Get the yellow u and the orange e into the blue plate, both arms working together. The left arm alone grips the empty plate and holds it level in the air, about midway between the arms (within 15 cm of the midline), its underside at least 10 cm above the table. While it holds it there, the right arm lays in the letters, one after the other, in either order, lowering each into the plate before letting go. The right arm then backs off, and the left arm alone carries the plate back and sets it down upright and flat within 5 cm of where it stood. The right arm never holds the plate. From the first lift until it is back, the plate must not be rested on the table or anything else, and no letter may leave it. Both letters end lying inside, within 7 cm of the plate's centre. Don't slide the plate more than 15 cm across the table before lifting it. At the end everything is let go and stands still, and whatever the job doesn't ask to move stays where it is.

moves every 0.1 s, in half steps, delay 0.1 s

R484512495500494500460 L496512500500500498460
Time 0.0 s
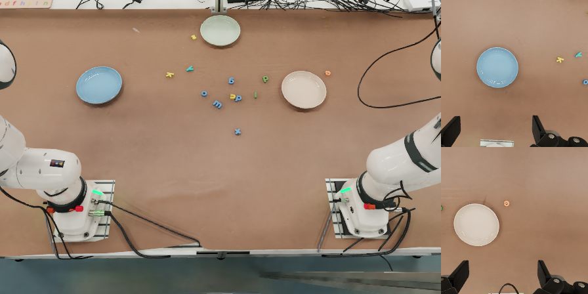C567 R632676454506599487600495504088e637613346 L379661444502599489600499508089e377610335

R466522493500488502460 L490524500500500496460
R429548483502474502460 L478552499502500492460
R395568476504462504473 L468574499504502486460
R365586465504452504488 L458600495507502480465
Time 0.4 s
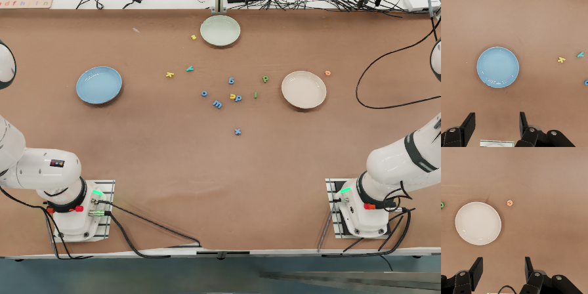C567 R625681454506599487599496513047e636613345 L377667445503599489600498509048e377610335

R353594455504448506500 L450616486507504476476
R352594447506446506500 L449622480509502474489
R356590445506444506500 L451624476509502474500
R362588445508444506500 L453622476511502474500
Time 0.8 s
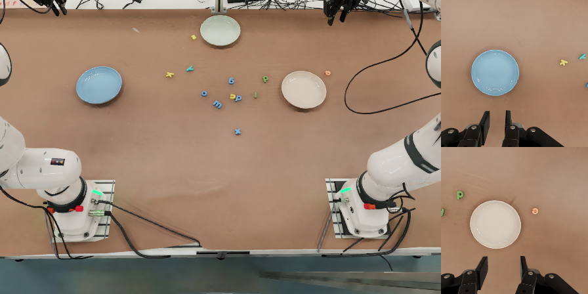C567 R602697450507599489592498539046e632613344 L369686445514599490599487508024e375610334

R364586447508444506500 L455620478511504476500
R364588451508444506500 L455620480511504476500
R363590455506444506500 L455620484511504476500
R361594461506444506500 L452622490511502476500
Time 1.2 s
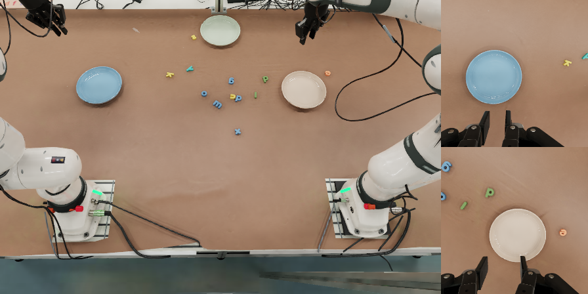C567 R579710442505600493578500563046e628613344 L361705442525597493597475506024e372610335

R359598467506444506500 L450626494509502476500
R359602471506444504500 L450628498509502476500
R357602473506444504500 L448630500509502476500
R355602475506444504500 L448630504509502478500
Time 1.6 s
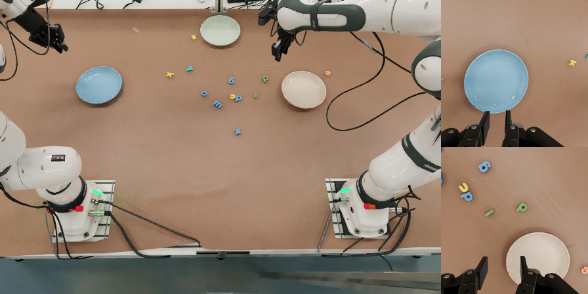C567 R558725436504600496558502582046e623616349 L354724440537593496593463504024e369613341

R353600475504442504500 L446630504509502478500
R351598479504442504500 L446628504509502478500
R347598483504442506500 L446626506509502478500
R352604487504448506500 L448616508509502482500
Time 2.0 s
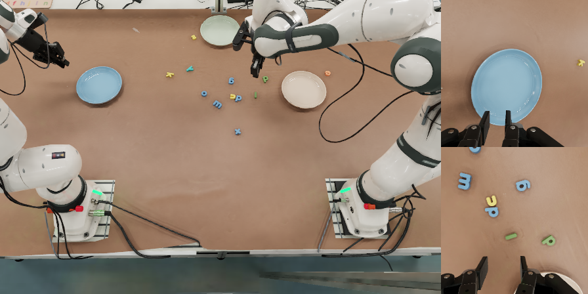C567 R537740429503600498532501595046e614623357 L347744439547588498588453503024e363619352

R362610489504454506500 L449604514508502486500
R392610496504470504500 L457586519506502492500
R418606503502482504500 L463572523506502496500
R450586510502492502500 L473552523
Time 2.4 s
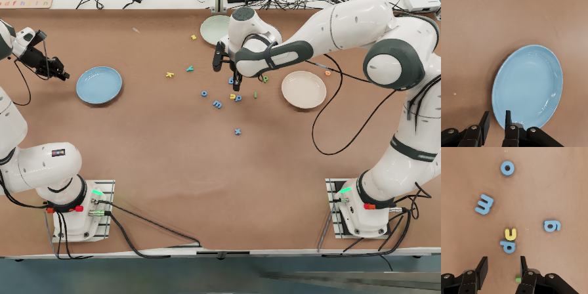C567 R520757425501600498514502599046e606633364 L340759437552586498586448502024e358626360

R471566517 L479538523506500498500
R483536519 L487520522506500498500
R487512518 L491508520506500498500
R488496514506500500500 L493500520506500498500
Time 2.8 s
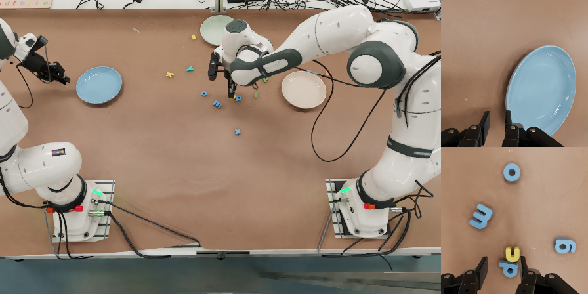C567 R518766426500600497513503599046e602639369 L338764438552585498585448502024e356629364

R490492512506500500500 L495496518506500498500
R490492508 L496498514
R494496506 L496500508
R496498504 L498504504
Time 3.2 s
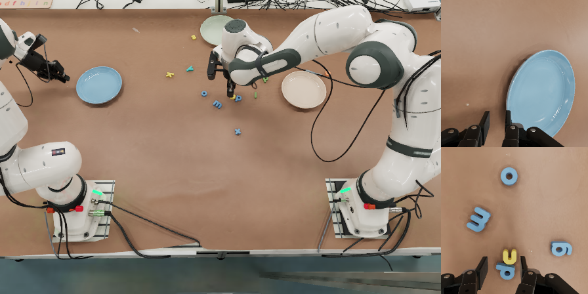C567 R517765427500600499512501599046e601639369 L337763440552585500585448501024e356630364

L500504502
hold
hold
hold
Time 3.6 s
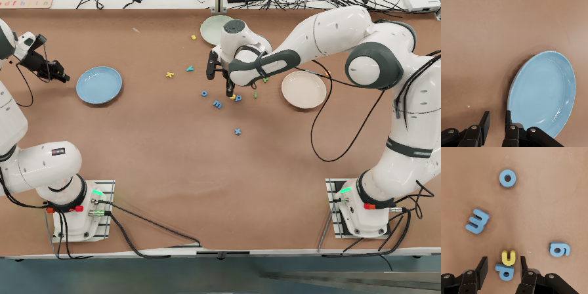C567 R516765427500600500513500599046e601639369 L337764440553585500585447501024e356630365

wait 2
R506510500500498500500 L514502494
R512518502 L528504491
R514532502500496500500 L540516491
R514544500498494500500 L546528488
R510550496498494502500 L547540484
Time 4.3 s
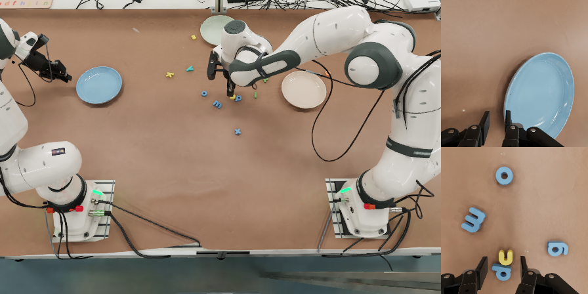C567 R518768428501600501513499599046e601640369 L341765441553585501585447500024e356630365

R506550496498494502500 L543546483
R504542496 L537546485
R504532496 L530540487
R504518496 L520526487
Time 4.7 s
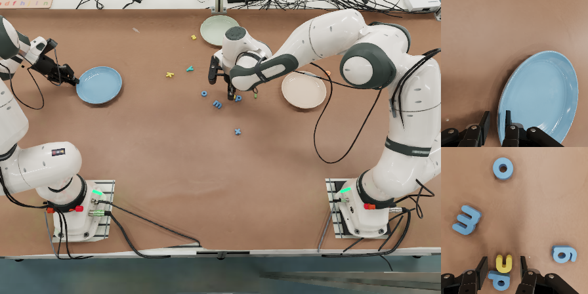C567 R518774428500600500512500599046e600643371 L346772441553585501585447501024e357632367

R504510498 L512514486
R504504498 L508504488
R502502498 L506500488
R504502498 L506498488
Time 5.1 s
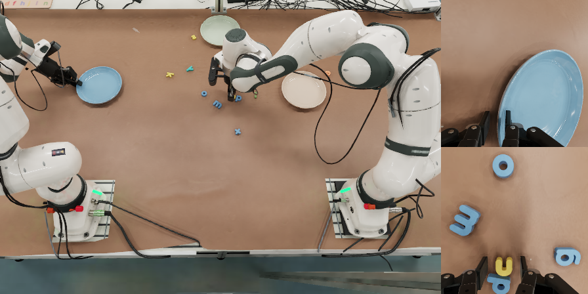C567 R518775428500600500512500599046e600644371 L347774440553585500585447501024e357633368

R504502498 L506498488
R504502498 L506498488
R504502498 L504496490
R502502498 L502496490
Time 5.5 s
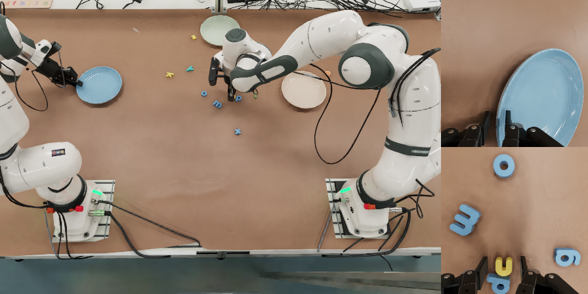C567 R518775428500600500510500599046e600644371 L348774440553585500585447501024e357632368

L500496494
L498496496
L498496500
L498496502
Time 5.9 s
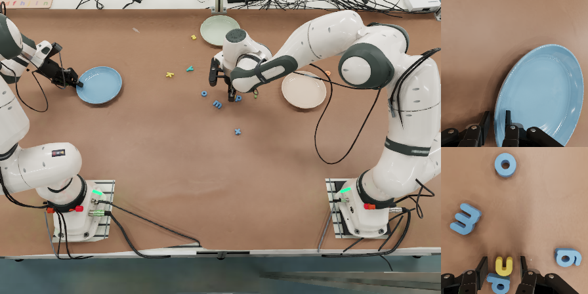C567 R518775428500600500510500600046e600644371 L348774438553585500585447501024e358632367

L498496504
L498498504
hold
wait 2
R498500496500500500460 L500502502500500500477
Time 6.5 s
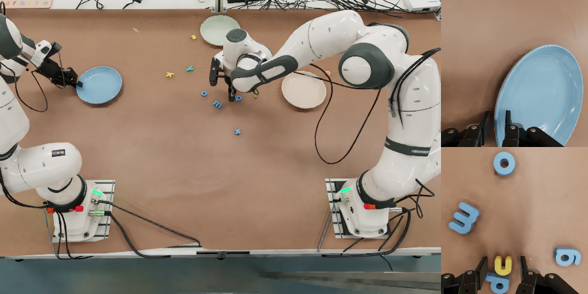C567 R519775428500600500510500600046e600644372 L348773439552585500585448501024e358632367

R498502496500500500460 L502504502500500500477
R498502498500500500460 L502504502500500500477
R500502498500500500469 L502504502500500500492
R500502500500502500479 L502504502500500500495
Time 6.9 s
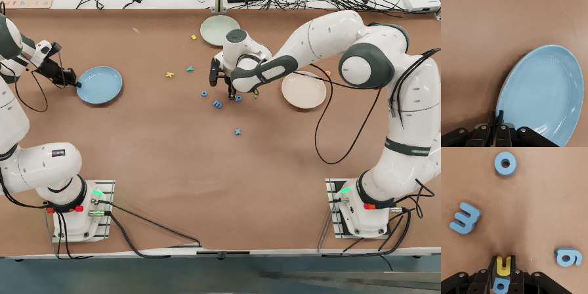C567 R519776428500600500510500600021e600644372 L348774439552585500585448501006e358632367

R500502500500502500479 L502504502500500500495
R500502500500502500479 L502504502500500500495
L502504502
L502504502
L502504500
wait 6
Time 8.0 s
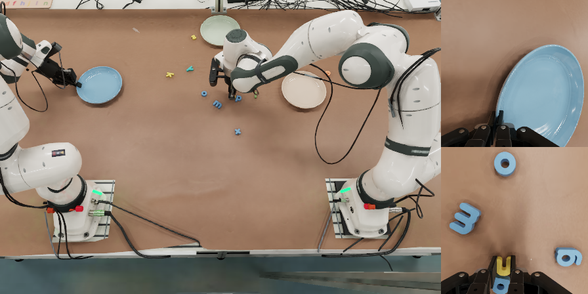C567 R519776428500600500510500599021e600644372 L348774439552585500585448501006e358631367

R500494500 L502482500
R500484500 L502460500
R500468500 L518414503
R500452500500502500490 L532368505
R500434500500514500490 L580352505
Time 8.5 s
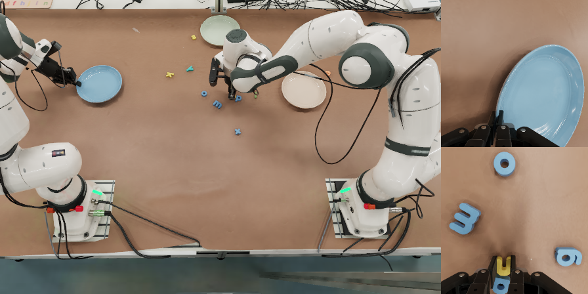C567 R518775428500600500511500599021e600643371 L349769441552585502585448500006e360629364

R502420498498524500490 L620352500
R506408494498534498490 L656388493
R510404490496538496490 L677426488494502502495
R510404488496540496490 L680456490494502504495
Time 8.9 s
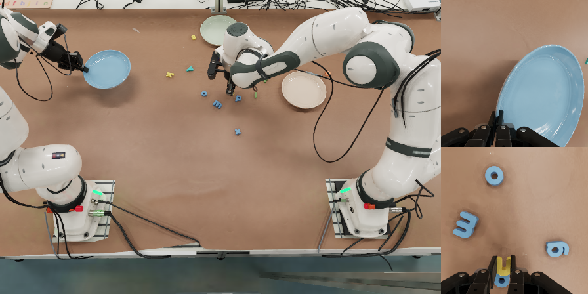C567 R517767429498600501525500597021e601640369 L370752445554584502584446499006e367621357

R510404486496542496490 L676474498496498504495
R511406484498542496490 L674478506
R511408484498542496490 L672476512
R511408482498542496490 L670470516
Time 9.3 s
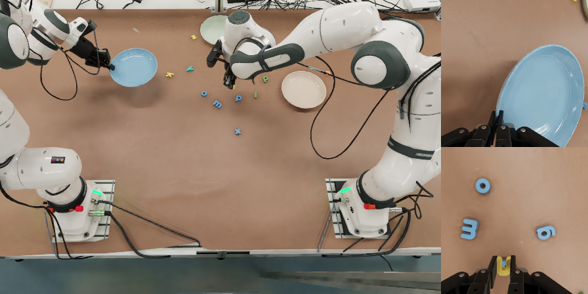C567 R517756430498600501546500589021e603635366 L398751446553585500585447498006e375619354

R511408482498542496490 L669468518
R512410486498542494490 L671466522
R512410490498542494490 L673464526
R508412498498540496490 L675464534
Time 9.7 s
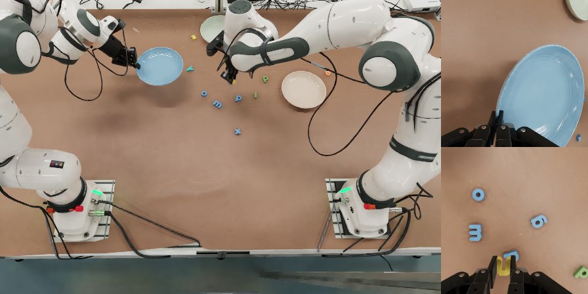C567 R517746429498600501564500577021e605631362 L425749447552585500585448499006e383619354

R504414506498538496490 L677468540
R499422516496538496490 L677476544
R497430524496536496490 L678482548
R493442532496534498490 L674488550
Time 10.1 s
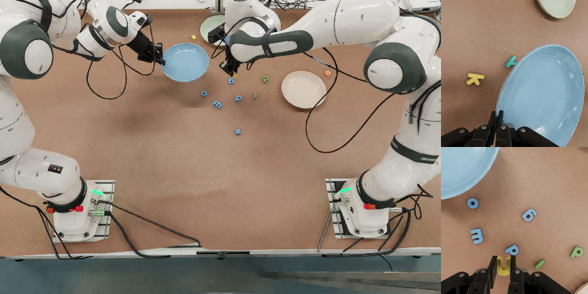C567 R518737432499600501578500562021e606629360 L453745449553585501585447499006e390621355

R489452536496534498490 L672488552
R485466537496532498490 L650490549
R481478539496530498490 L632490549
R477488539496528498490 L596490545
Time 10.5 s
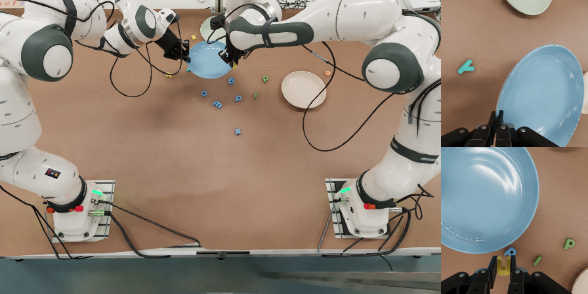C567 R518731438499600502588500548021e605630361 L477744451553585500585447500006e398627360

R475494539496526498490 L571490542
R475496539496522498490 L539492537
R475496539496516498490 L517492531
R475500539496510498490 L503490526
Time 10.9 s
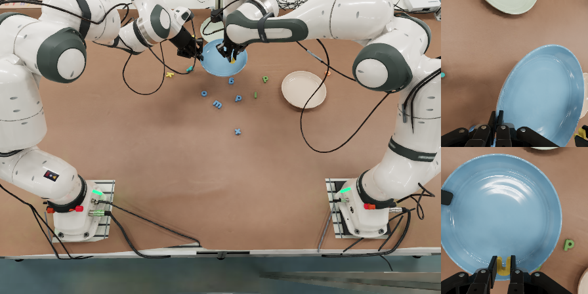C567 R516733445499600502593500537021e602635365 L486744454554584500584446500006e402630363

R477504539496504498490 L499490522
R477512533 L497488522
R479516527 L497488520
R481518517 L497490518
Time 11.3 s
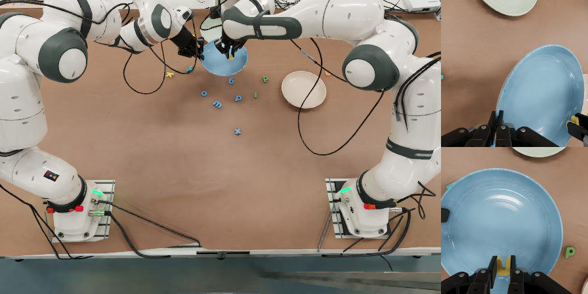C567 R514736450499600501594501534021e600640368 L487743455553585501585447500006e402631363

R486518512 L498496512
R488514506 L498500506
R490510502 L498504500
R490506502 L498502496
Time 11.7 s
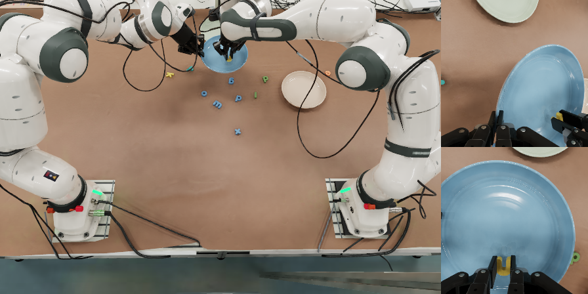C567 R514741451499600500594501534021e598644370 L486743457552585501585448501006e402632364

R490502502 L498500496
R490496504 L498498496
R490492504 L498496498
R490488504 L498496498
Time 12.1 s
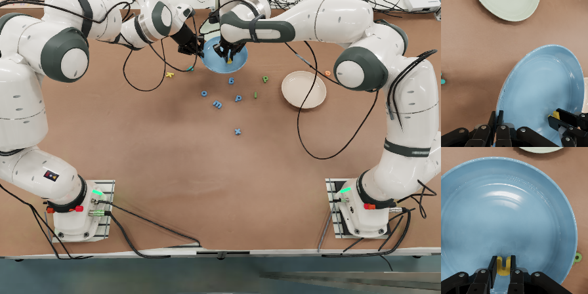C567 R514742451500600499594500534021e598644371 L486743457552585501585448501006e402632364

R488488504 L498496498
R488488504
R488488506
R490488504
R494492502
